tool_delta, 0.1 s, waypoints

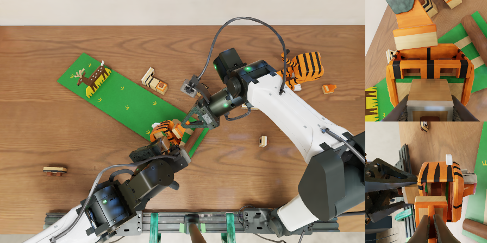R 10 583 194, -80 52 -32, 17 69 70, 5. L -57 614 141, 23 61 76, 47 61 -63, 31. Camera 784, 0 95 33, 100 0 0

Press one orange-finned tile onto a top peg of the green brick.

R501503502500500499495 L499501501500499500469
